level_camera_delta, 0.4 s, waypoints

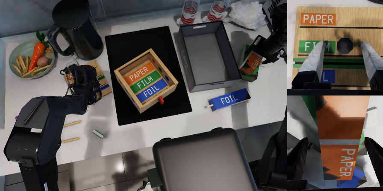R 457 661 365, 4 100 5, 79 0 -61, 71. L -254 716 295, -34 71 62, 88 0 48, 47. Camera 743, 0 96 29, 100 0 0

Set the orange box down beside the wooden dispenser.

R501514500499500500501 L500500500498500499501
